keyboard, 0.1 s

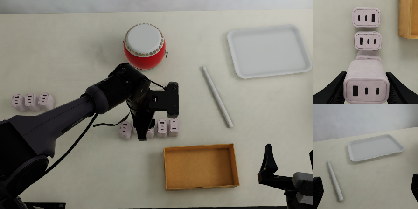R 305 649 143, 9 26 96, 99 6 -11, 100. L -28 738 263, 15 99 0, -1 0 -100, 43. Camera 858, -1 93 38, 100 1 0

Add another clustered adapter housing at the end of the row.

L> d23 f2 x10
